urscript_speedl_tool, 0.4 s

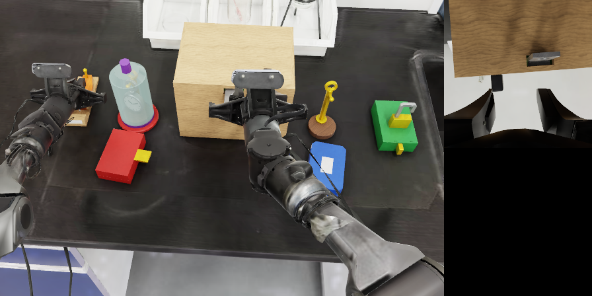R 59 605 539, -4 35 94, -100 -8 -1, 44. L -341 767 714, 6 40 92, -100 0 7, 0. Camera 816, 0 82 57, 100 0 0

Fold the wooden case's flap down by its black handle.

speedl(in_tool([0.000, 0.001, 0.000, 0.00, 0.01, -0.02]), a=5) # right
rq_move(130) # right
speedl(in_tool([0.000, 0.000, 0.000, 0.00, 0.00, 0.00]), a=5) # left
rq_move(255) # left
